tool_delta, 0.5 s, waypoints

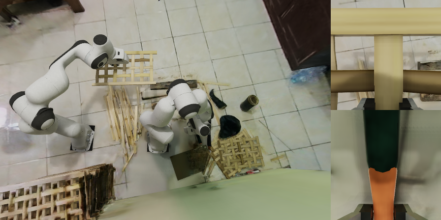R 239 1521 270, -9 95 29, -96 0 -27, 21. L -329 1117 609, 1 100 5, 100 -1 2, 21. Camera 1538, 0 97 26, 100 0 0

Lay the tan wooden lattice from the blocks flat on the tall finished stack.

R500500500500500500479 L435422367495500525479
